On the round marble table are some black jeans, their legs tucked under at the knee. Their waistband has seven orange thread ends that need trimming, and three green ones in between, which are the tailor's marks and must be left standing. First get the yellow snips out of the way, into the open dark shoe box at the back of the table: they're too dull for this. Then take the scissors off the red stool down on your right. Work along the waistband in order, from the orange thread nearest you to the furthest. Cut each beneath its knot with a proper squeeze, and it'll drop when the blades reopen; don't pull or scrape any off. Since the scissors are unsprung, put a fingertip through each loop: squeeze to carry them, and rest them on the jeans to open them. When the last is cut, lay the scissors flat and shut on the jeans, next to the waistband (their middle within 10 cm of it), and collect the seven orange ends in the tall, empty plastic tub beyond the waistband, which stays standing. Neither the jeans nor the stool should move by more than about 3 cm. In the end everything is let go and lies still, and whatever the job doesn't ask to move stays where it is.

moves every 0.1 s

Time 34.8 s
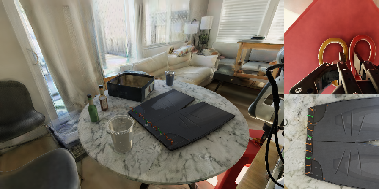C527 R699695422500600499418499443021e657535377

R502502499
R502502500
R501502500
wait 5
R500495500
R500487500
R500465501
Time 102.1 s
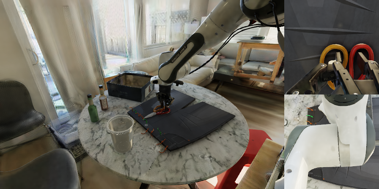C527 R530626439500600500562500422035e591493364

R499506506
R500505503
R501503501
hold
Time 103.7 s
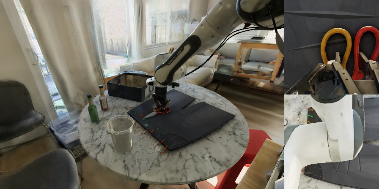C527 R523628436500600499561500421036e588495364

R495501495
R498501497
R499501498501502499521
R499501499501502499521
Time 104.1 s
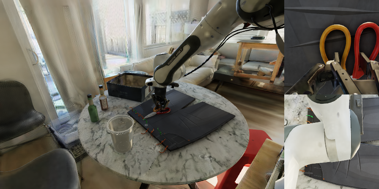C527 R522628435500600499561500421044e588495364

R499501499501501499518
R500501499500500499509
hold
hold
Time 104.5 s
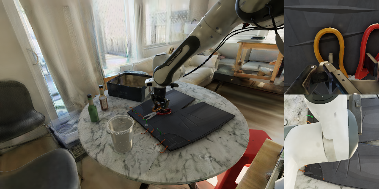C527 R522628435501600500560499420058e587495364

hold
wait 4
R497500498
R495500496
R493500495
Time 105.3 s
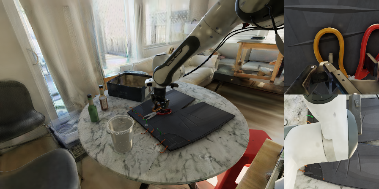C527 R522628435501600500561499421058e587495364

R493500495
R495500496
R497500498
hold
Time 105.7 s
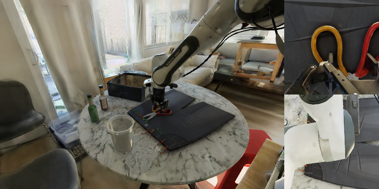C527 R520628434501600500561499421058e586495363

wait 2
R493499494
R488499490
R485498487
R486498487
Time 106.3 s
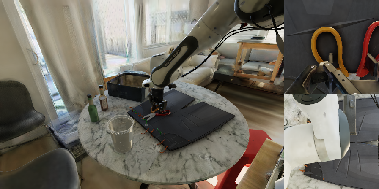C527 R518628432501600500560499420058e585495363

R488498489
R491499490
R492499491
R493499491
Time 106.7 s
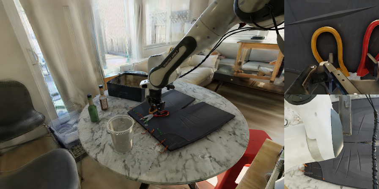C527 R515628429501600500560499420058e584495362

R493499490
R495499492
R497498494
R499498496
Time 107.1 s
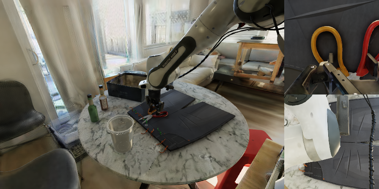C527 R514628428501600500560499420058e583495361

R500498496
R500498496
R500498496
R500498496
R500498497500501501460
R501498497500501501460
R501498498500500501460
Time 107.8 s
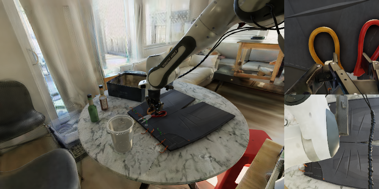C527 R513628427501600499560499420042e583494361

R502499499500500501460
R502499500500500501461
R502499500500500500461
R501500500501500500461
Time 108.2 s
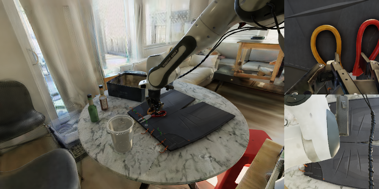C527 R513628427501600499560499420039e584494361

R501500500
hold
hold
hold
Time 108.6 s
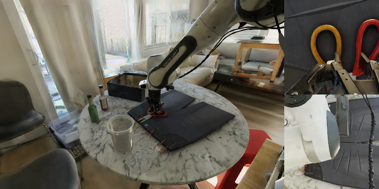C527 R513628427500600499560499420039e584494361

hold
hold
hold
hold
R501500501500500500516
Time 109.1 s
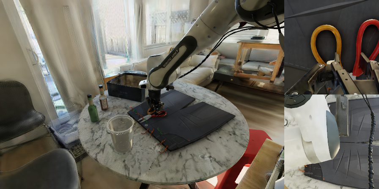C527 R513628427500600500560500420039e584494361

R501500501500500500516
R501500501500500500516
R500499501500500500509
hold
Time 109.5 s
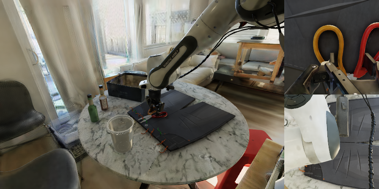C527 R514628427501600500560500420054e584494361

hold
hold
hold
hold
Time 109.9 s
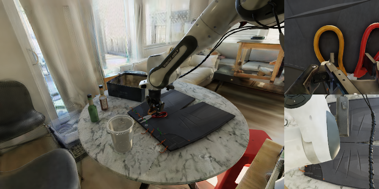C527 R514628427501600500560500420054e584494361

hold
hold
R511501509
R524502517
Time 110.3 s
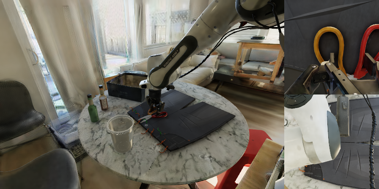C527 R515628428501600500560500420054e584494361

R533502523
R535502525
R531502521
R524502516499498501510
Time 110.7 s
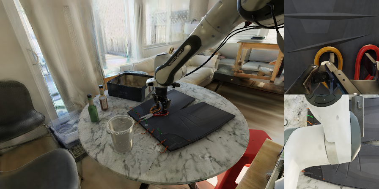C527 R525628436502600500559499419055e588494363

R518502512499498501510
R513502508499498501507
R509502506
R508502505
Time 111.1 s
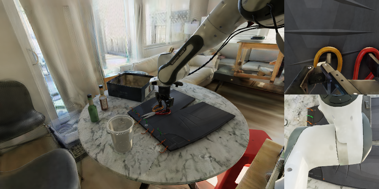C527 R530628439502600501559499419064e590494364

R507502505
R507501505
R508501505
R505499504
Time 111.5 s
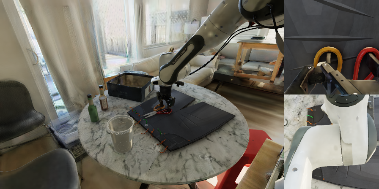C527 R532628440502600501559499419064e591494365

R503497503
R501497501
R500498500
R500499500499498501460
